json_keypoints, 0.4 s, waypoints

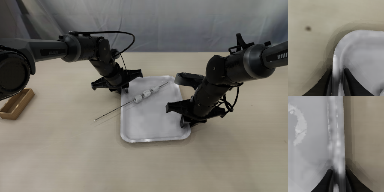R 350 -119 18, 13 24 -96, 8 -97 -23, 14. L 490 78 19, 32 -18 -93, 12 -97 23, 14. Camera -11 -10 491, 71 2 -71, 2 -100 -2
{"right": {"points": [334.7, -148.3, 133.4, 348.6, -102.8, 21.9, 351.4, -135.8, 14.0]}, "left": {"points": [451.4, 99.8, 131.0, 491.6, 61.6, 23.3, 487.7, 94.0, 15.6]}}

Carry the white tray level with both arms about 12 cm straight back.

{"right": {"points": [332.3, -147.6, 127.5, 347.4, -109.0, 14.4, 349.1, -128.4, 9.8]}, "left": {"points": [449.2, 100.5, 124.9, 488.2, 68.2, 15.6, 486.1, 87.5, 10.9]}}
